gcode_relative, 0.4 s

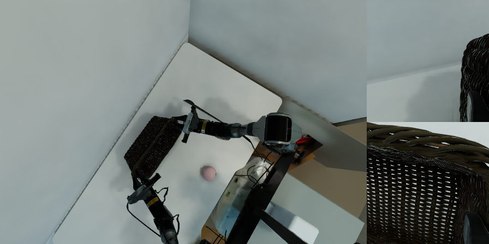R 450 -116 132, 91 30 -28, 30 -95 -5, 16. L 460 165 137, 90 -32 -30, -31 -95 6, 15. Camera 344 -33 1070, 7 -11 -99, -84 -55 0

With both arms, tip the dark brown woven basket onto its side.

T1 G91 G1 X0.0 Y0.6 Z-0.8 A0.2 B0.1 C-0.1 S47.8
T2 G91 G1 X0.2 Y0.2 Z-1.8 A0.3 B-0.3 C0.0 S48.4
